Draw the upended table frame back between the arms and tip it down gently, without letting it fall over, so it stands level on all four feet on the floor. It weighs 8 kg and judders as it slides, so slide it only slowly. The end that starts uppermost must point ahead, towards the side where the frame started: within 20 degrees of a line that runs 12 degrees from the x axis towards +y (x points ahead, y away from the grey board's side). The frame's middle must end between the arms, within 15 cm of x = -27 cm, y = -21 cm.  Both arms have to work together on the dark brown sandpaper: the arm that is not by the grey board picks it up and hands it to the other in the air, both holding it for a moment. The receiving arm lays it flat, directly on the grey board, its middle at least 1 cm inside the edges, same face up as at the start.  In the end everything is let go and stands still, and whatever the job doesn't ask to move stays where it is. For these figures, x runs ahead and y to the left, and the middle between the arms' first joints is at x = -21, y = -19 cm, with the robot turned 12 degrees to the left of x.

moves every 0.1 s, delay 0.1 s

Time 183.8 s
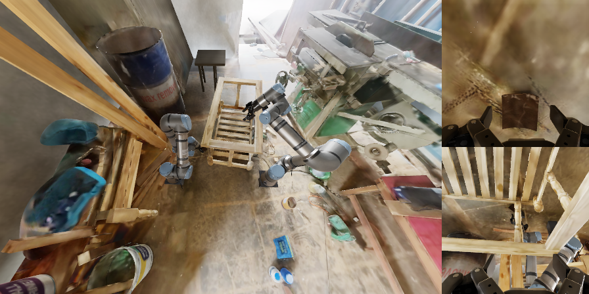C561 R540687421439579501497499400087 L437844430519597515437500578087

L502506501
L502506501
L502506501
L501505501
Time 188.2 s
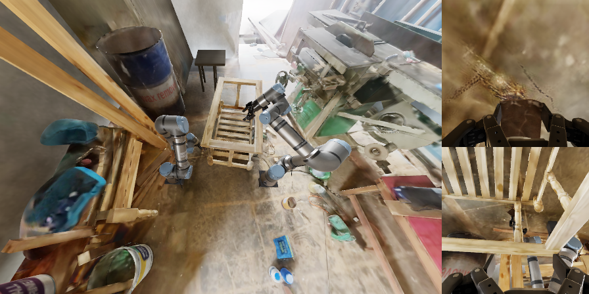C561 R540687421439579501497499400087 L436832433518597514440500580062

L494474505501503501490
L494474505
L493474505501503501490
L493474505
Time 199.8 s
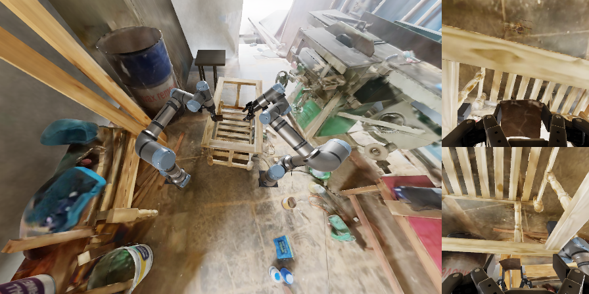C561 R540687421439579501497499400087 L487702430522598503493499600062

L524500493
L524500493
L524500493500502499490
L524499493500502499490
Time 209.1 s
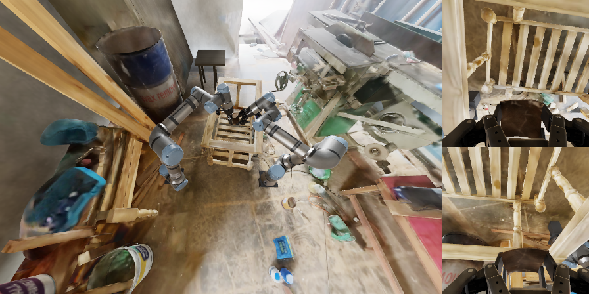C561 R530701420438579501497499400066 L522701420524597500503500600062

L501499500500500500519
R504496500 L497496501500500500516
R507491500 L494494503500499500507
R507491500 L494494503500499500507
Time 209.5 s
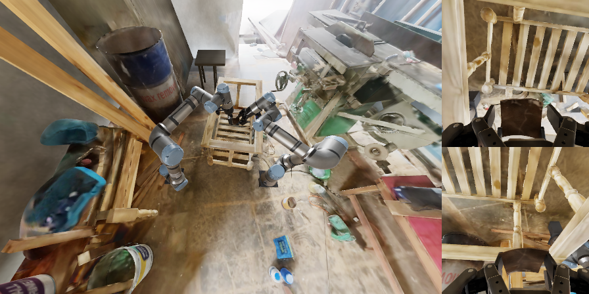C561 R531701420438579501497499400066 L522701420524597499503500600081

R512490501501500499490 L491494507500498500507
R515492503 L489493509500497500500
R519494504501499498490 L488493511500495500500
R522495505501499497490 L487494513500494500500
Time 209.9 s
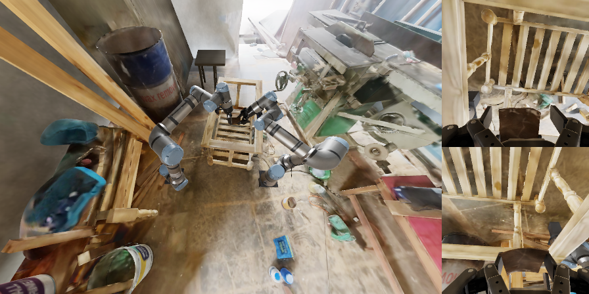C561 R533699420439579502497500400066 L520700421524597500502500600088

R523496505501498497490 L486494514499493500500
R524496505502498497490 L486494515499493500500
R524496505502498496490 L487495515499493500500
R525497505502498496490 L488496515500493500500
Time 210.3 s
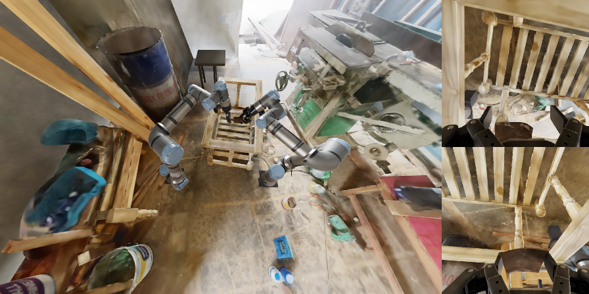C561 R539698421441581502498501400066 L517699425523597500496501600088

R525498505501497496490 L489497516500493501500
R525498505501497496490 L489498516500492501500
R525498505501497496490 L489499516499492501500
R524499505501497496490 L489501517499492501500
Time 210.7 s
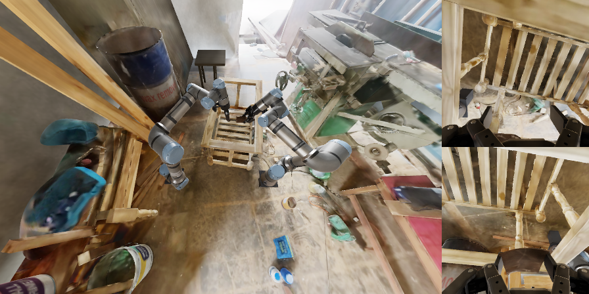C561 R545698422444583501500502400066 L515698428523597501491501600088

R524499505501497495490 L489501517499492501500
R525500506501497495490 L489501517499492501500
R520499505501498496490 L491501514499493501500
R521500504501498496490 L492501514499493501500
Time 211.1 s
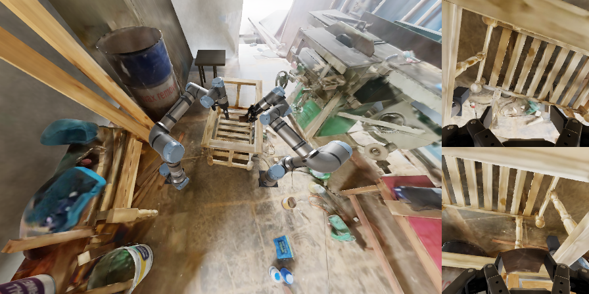C561 R550698424447585501503503400066 L512698432522598502484502599088

R521500503501498497490 L492502514499493500500
R522500502500497496490 L492502515500492500500
R524500502500497496490 L491502515500492500500
R525499502500496496490 L492502516500492501500
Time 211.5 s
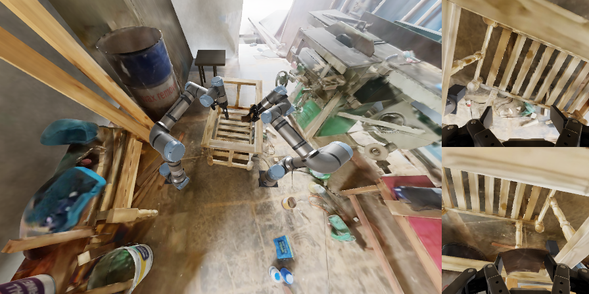C561 R555698424449586500505503400066 L511698435522598502478502598088

R525500502500496496490 L491503516499492501500
R525500502500496496490 L491504516499492501500
R525500502500497496490 L491502516499492501500
R521500501500497497490 L493502513499493501500
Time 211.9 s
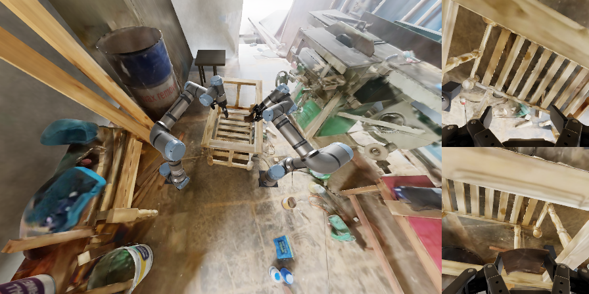C561 R561698425452588499508503400066 L509699439521598503472503596088

R521500501500497497490 L493502513499493501500
R521500500500497497490 L493503513499493501500
R522500499500497496490 L493503514499493501500
R524500499500496496490 L492503515499492501500
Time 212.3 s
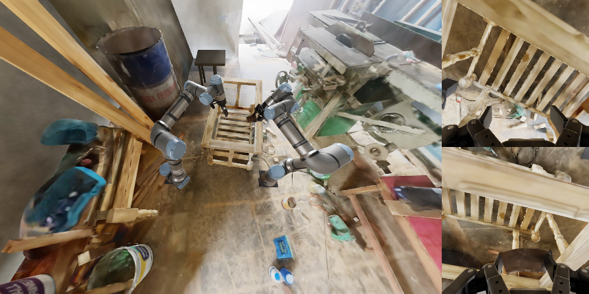C561 R566698425454589498510503401066 L507699441520598504467503594088

R524500498500496496490 L492503515499492501500
R525500498500496496490 L492503515499492501500
R525500498500496496490 L492503515500492501500
R525500499499496497490 L492503516500492500500
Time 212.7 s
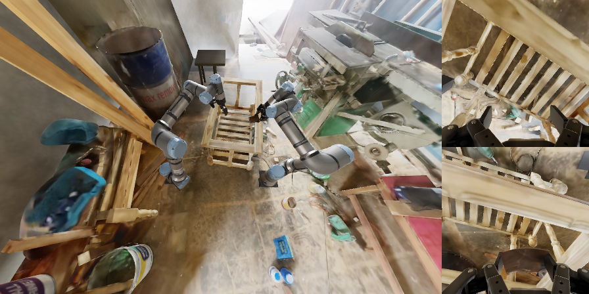C561 R572699425458591496514502401066 L506700445519598504460504592088

R521500499499497497490 L493503513500493500500
R521501498499496497490 L494502513500493500500
R521501497499496497490 L494503513499493501500
R522501496499496497490 L493503514499492501500
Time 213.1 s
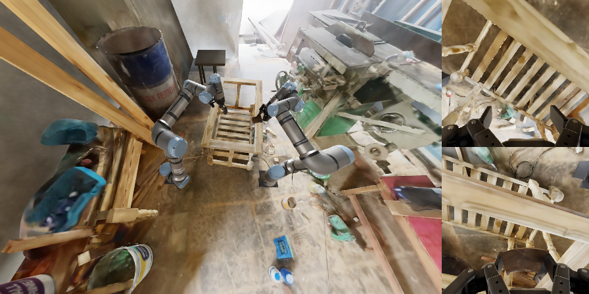C561 R577699424460592494516501401066 L504701448519598505456504590088

R523501496499495497490 L493503515499492501500
R524501496499495497490 L492503515499492501500
R524501496499495497490 L492504515499492501500
R525501496499495497490 L492504515499492501500
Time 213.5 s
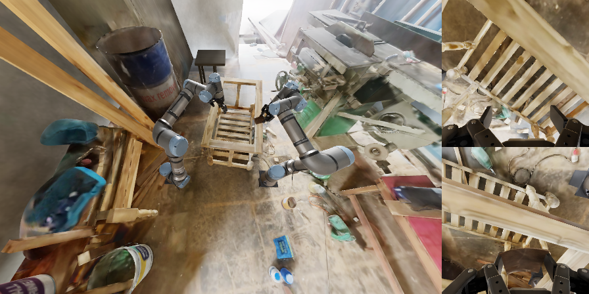C561 R583699423463593492521500402066 L503701451517598505449504586088

R525501496499495497490 L493504515499492501500
R520501496499496498490 L494503513499493500500
R520502496499496498490 L494503513500493500500
R520502495499496498490 L494503513500493500500
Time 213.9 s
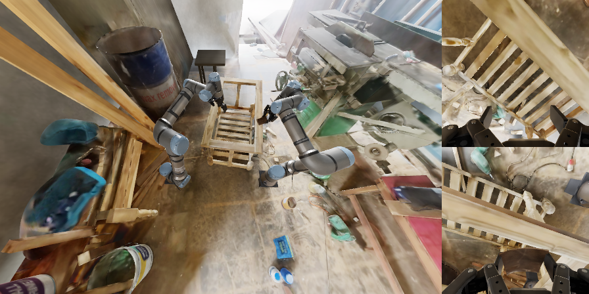C561 R589700422466593490524498403066 L501702454516599506444505583088

R522503495499496498490 L493503514500493501500
R523504494499495498490 L493503514499492501500
R524504494499495498490 L493503515499492501500
R524504494498495498490 L493504515499492501500
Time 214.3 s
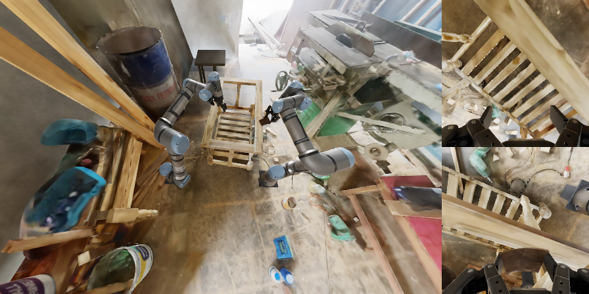C561 R593701421467594488527497404066 L500703457516599506440505580088

R524504494498495498490 L493504515499492501500
R524504493498494498490 L493504515499492501500
R519503494499495498490 L494503512499493501500
R519505495499495498490 L494503512499493501500
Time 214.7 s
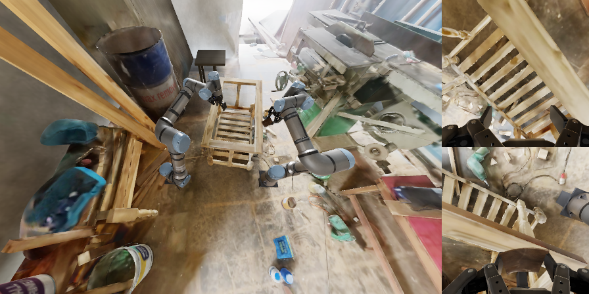C561 R600702419470594485532495405066 L499704461514599506434505575088

R519506495499495498490 L493503513499493501500
R520508495499495498490 L493504514499492501500
R521510495499494498490 L493504514500492501500
R521511495498494498490 L493504515500492500500
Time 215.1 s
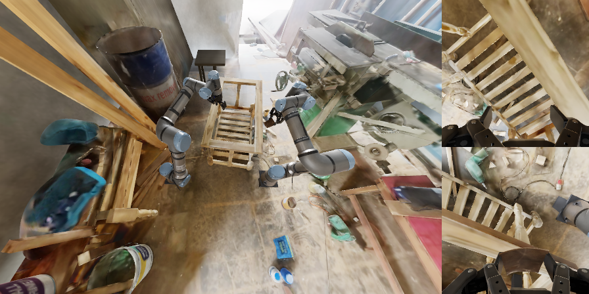C561 R604703418472595483536494407066 L498705463513599506430505571088

R521512495498494498490 L493504515500492500500
R522512495498494498490 L493504515499492500500
R522512494498494498490 L493504515499492501500
R518510495499495499490 L494503513499493501500
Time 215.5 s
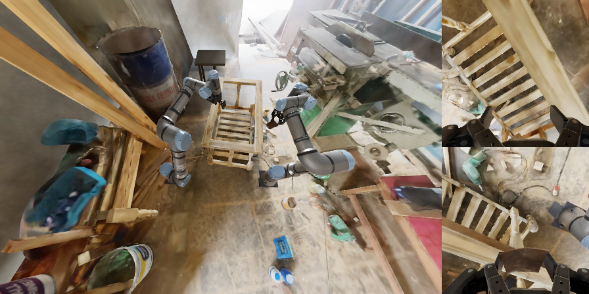C561 R609706417474595481540492409066 L496705467513599507425505566088

R516511496499495499490 L493504513499493501500
R515513497499495499490 L493504513499493501500
R515516498499495499490 L493504514499493501500
R516517498499495498490 L493504514499492501500
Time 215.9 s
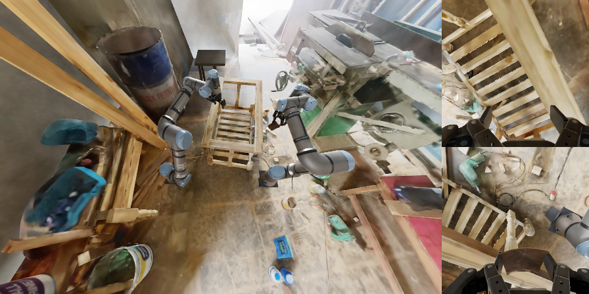C561 R613709416476595479544491411066 L495706470512599507422505562088

R516518499500495498490 L493504515499492501500
R516519499500495498490 L493505515500492501500
R516519499500494498490 L492505515500492501500
R517519499500494499490 L492505515500492501500
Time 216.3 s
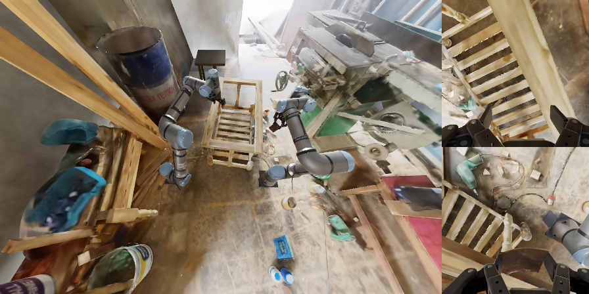C561 R617712416478595478547490412066 L494707473510599507418505557088

R514516499499495499490 L494504513500493500500
R513516500500496499490 L494504513499493500500
R511517500500496499490 L494504513499493500500
R511519501500496499490 L493504514499492501500
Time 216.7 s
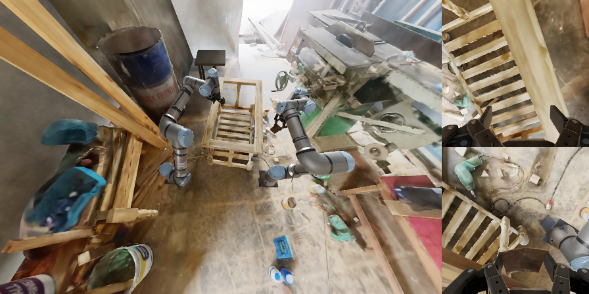C561 R620717415480595477551489415066 L492708476510599507415504552088

R511521501500495499490 L493505515499492501500
R512522501500495499490 L492505515499492501500
R512522501500495498490 L492505515499492501500
R512522501500495498490 L492505515499492501500
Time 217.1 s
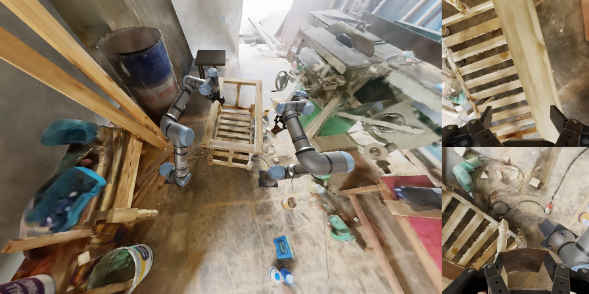C561 R623722416482595476554489417066 L491709479508599507411504546088

R512522501500495498490 L492506516499492501500
R509518501500496499490 L494505513499493501500
R509519501500496499490 L494505513500493501500
R509519501500496499490 L493506513500493500500
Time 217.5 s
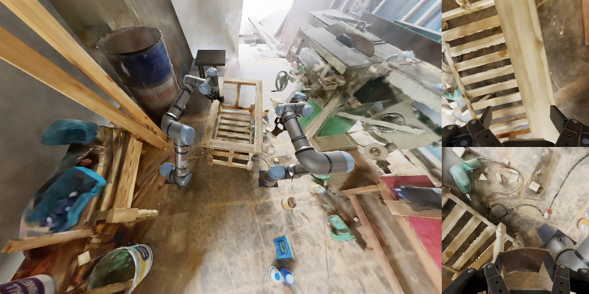C561 R626727416485596475557488419066 L489711483507600506409504540088

R509521501500496499490 L493506514500493500500
R509522501500496499490 L492506516499492500500
R510522501500496499490 L492507516499492501500
R510523501500496499490 L492507516499492501500
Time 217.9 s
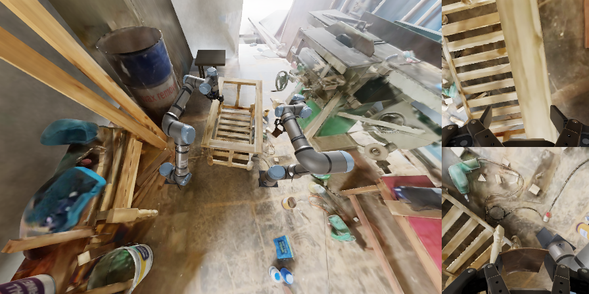C561 R628731416486596475559488420066 L488712485507600507407504536088

R510523501500496499490 L492507516499492501500
R510523501500496499490 L492507516499492501500
R508519501500496499490 L493506514499493501500
R508519501500496499490 L494506512499494501500
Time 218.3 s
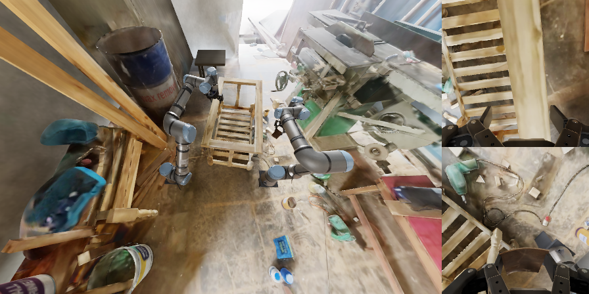C561 R631737416488596475562487423066 L487713489506600506404504529088

R508519500500496499490 L494507512500494501500
R509520500500496499490 L495508511500494500500
R510522500500495499490 L494508511500494500500
R510522500500495499490 L495508512500494500500
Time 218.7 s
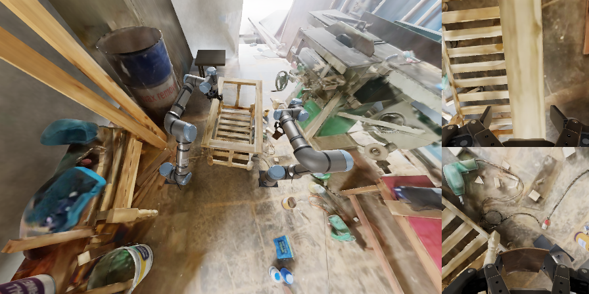C561 R633742416490596474565487425066 L485715492505600506403503524088

R510523500499495499490 L494509512499495501500
R510523500499495499490 L494509512499495501500
R510523500499495499490 L494509512499495501500
R508519500500496499490 L495507510499495501500
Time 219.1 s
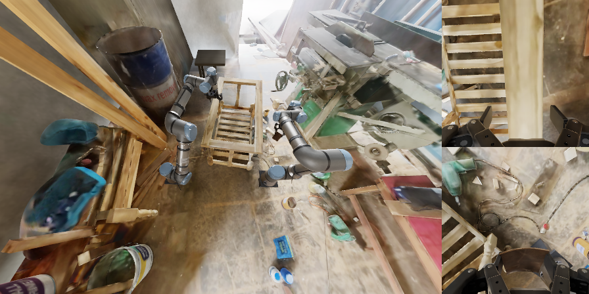C561 R635746416491596474567486427066 L485717494504600506402503520088

R509518499499496500490 L496506508500496500500
R510518498499495500490 L497505505
R511519497498495500490 L497505504
R512520497498494500490 L498506503
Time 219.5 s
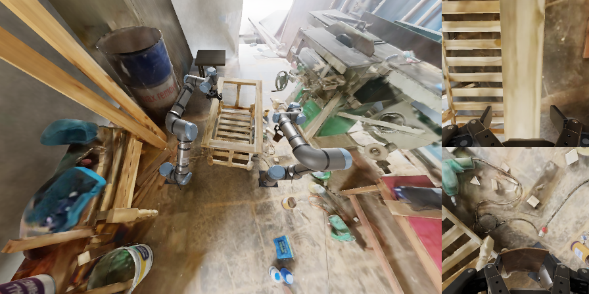C561 R637752416493596473570485430066 L484718496504600505401503516088

R513521497498494500490 L498505503
R513521497498494500490 L498504502
R513521497498494500490 L498504502
R513522497498494500490 L498504502500499500500
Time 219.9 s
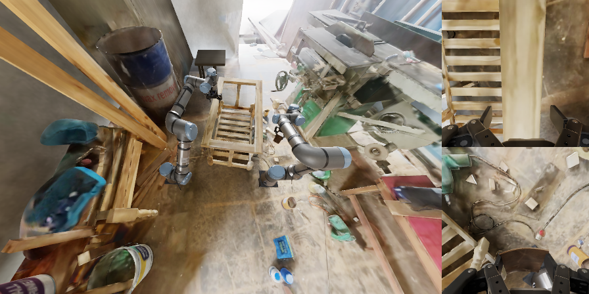C561 R640756415494595471573484434066 L484720497504600506401503516088

R511518497498495500490 L498503502
R512517497498495500490 L498502501
R513516497497494501490 L498501501
R514517496497493501490 L499501501
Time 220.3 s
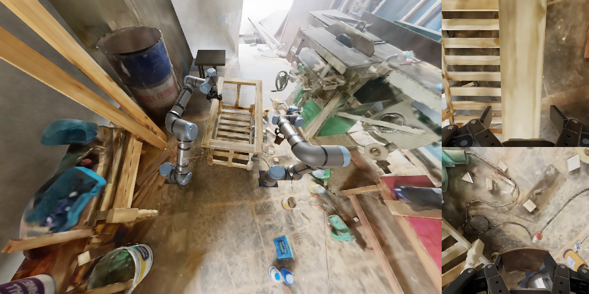C561 R643761415496595469576483438066 L483720497504600506401503515088

R515518496496493502490
R516518495496493502490
R516518495496493502490
R516518495496492502490
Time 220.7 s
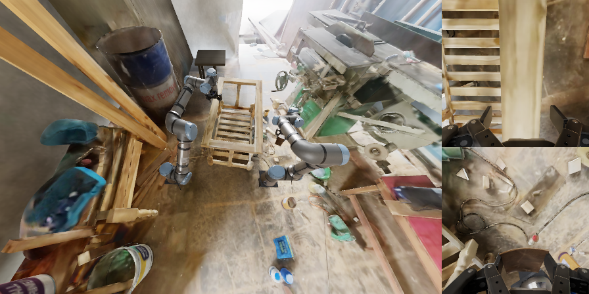C561 R646765414496594466580482443066 L483721497504600506401503515088

R516518495496492502490
R517518496495492502490
R517518496495492502490
R518517496495492502490
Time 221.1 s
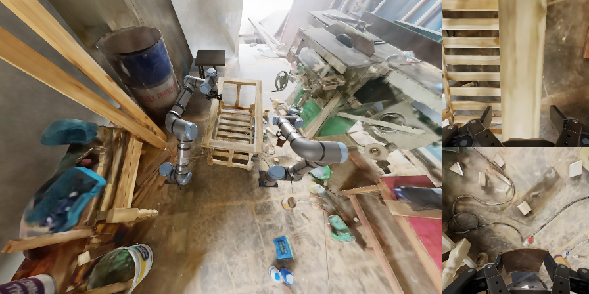C561 R650770412497593463584482449066 L483721497504600505401503515088

R518517496495492503490
R518516497496492503490
R518516497496492503490
R518516497496492503490
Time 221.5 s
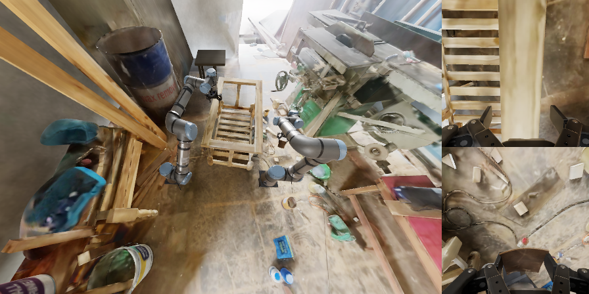C561 R654773411498591459587482454066 L483721498504600506401503515088

R515513498496494503490
R516513498496494503490
R516513498496494503490
R517514498496493503490
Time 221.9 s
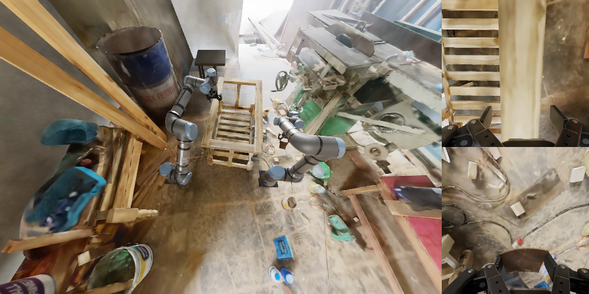C561 R659777410498589455590483461066 L483721498504600506401503515088

R518515498496493503490
R518515499496493503490
R519516499496493504490
R519516499496493504490
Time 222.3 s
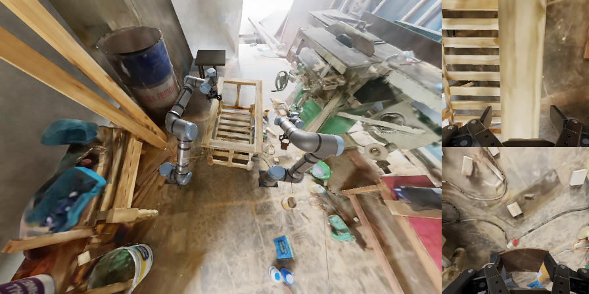C561 R663781410498588452593484466066 L483721498504600506401503515088

R518515499496493504490
R518516499497493503490
R518516499497493503490
R518516499497493503490
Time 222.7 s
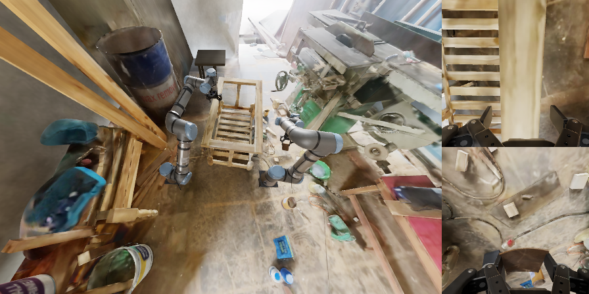C561 R667784409498586450595485472066 L483721498504600506401503515088

R518517499497494503490
R518517500497494503490
R518517500498494503490
R518517500498494503490
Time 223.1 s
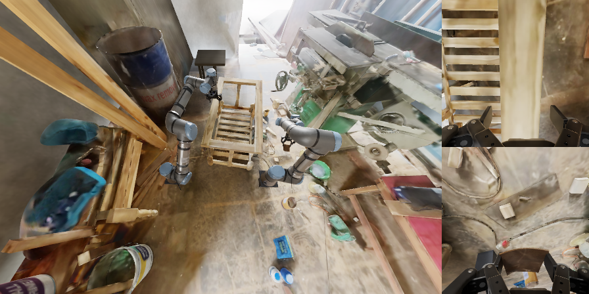C561 R671789409499585447597487478066 L483721498504600506401503515088

R518517500498493503490
R515514500498495502490
R515514500498495502490
R514515500498495502490
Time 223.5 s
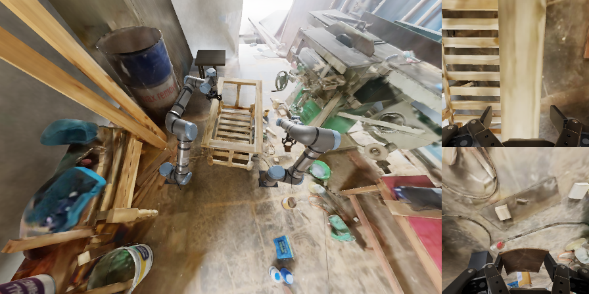C561 R675793409500584446598489483066 L483721498504600506401503515088

R515516499498495502490
R516517499498494502490
R516518499498494503490
R517518500498494503490
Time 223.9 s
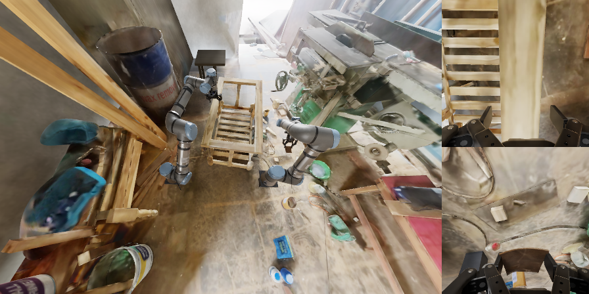C561 R679796408501583444599491487066 L483721498504600506401503515088

R517519500498494503490
R517519500498494502490
R514515500499496502490
R514515499499496502490
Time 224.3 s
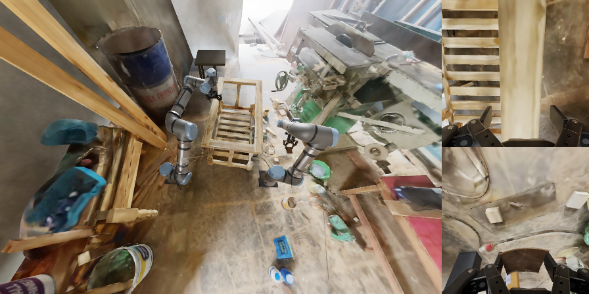C561 R683801408502582443599493492066 L483721498504600506401503515088

R513516499499496502490
R514517499499495502490
R515519499498495502490
R515519499498495501490
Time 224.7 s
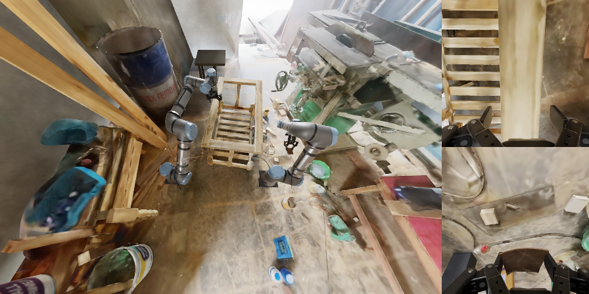C561 R686805407502582442600494496066 L483721498504600506401503515088

R515520499498495501490
R515520499499495501490
R515520499499495502490
R513516499499496502490
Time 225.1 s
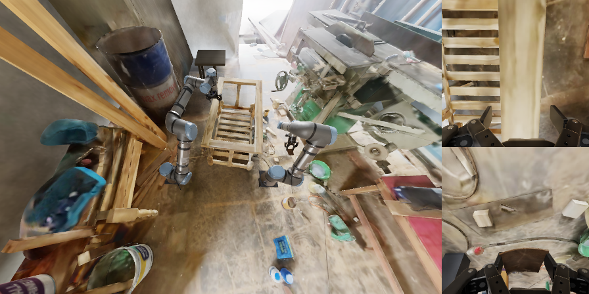C561 R689809407504581441600495500066 L483721498504600506401503515088

R512516499499496502490
R512517499499496501490
R512519498499496501490
R513520498499496501490
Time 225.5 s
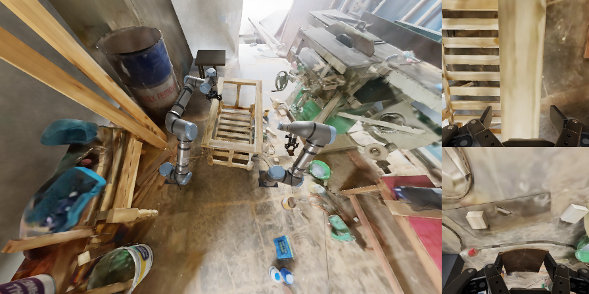C561 R692814406505580441600497504066 L483721498504600506401503515088

R513521498499496501490
R513521498499496501490
R513521498499496501490
R512521498499496502490
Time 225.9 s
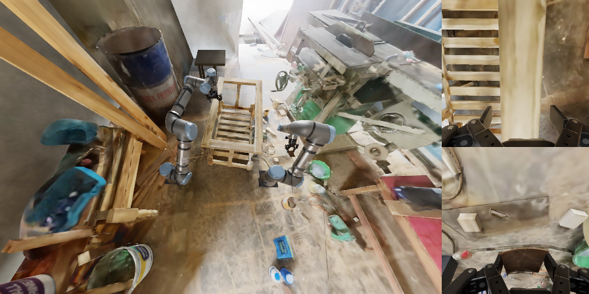C561 R695818406506580440600498507066 L483721498504600506401503515088

R510518499499497501490
R509517499499497501490
R508517499
R507516499499498501490
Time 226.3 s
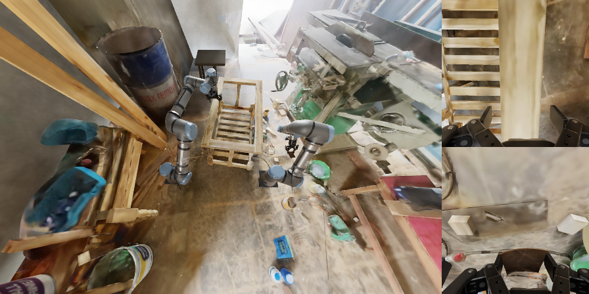C561 R698823405507579440599499510066 L483721498504600506401503515088

R506516499
R505515499
R505514499500498501490
R505513499
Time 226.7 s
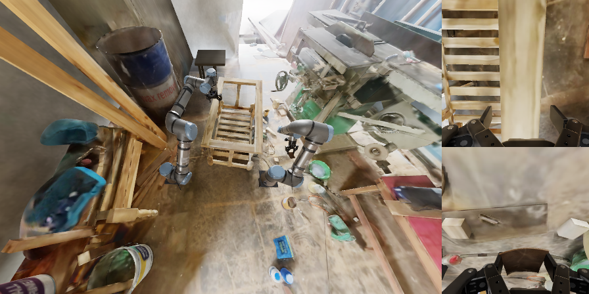C561 R699827405507579439599499511066 L483721498504600506401503515088

R504512499
R504510499
R503509499499499500490
R503508499
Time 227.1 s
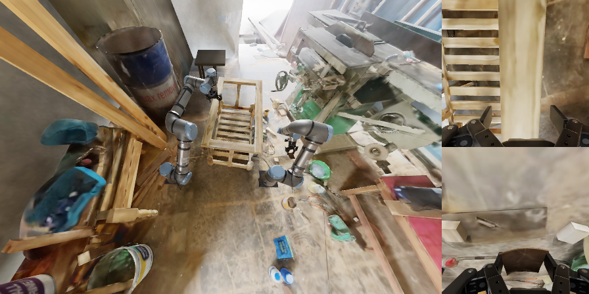C561 R700830405508579439599500512066 L483721498504600506401503515088

R502508499
R503507500
R502506500
R502505500
